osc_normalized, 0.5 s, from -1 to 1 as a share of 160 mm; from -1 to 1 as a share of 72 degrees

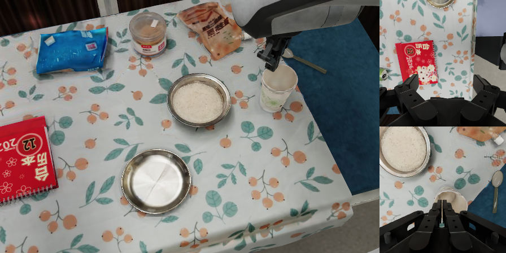R 474 -275 146, -2 1 -100, 64 -77 -2, 2. L 327 244 309, -1 2 -100, -100 2 1, 85. Camera 6 25 814, 47 -13 -87, -25 -97 1

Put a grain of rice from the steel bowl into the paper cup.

[-0.004, -0.070, -0.240, 0.000, 0.000, 0.000, 0.99, 0.000, 0.000, 0.000, 0.000, 0.000, 0.000, -1.00]
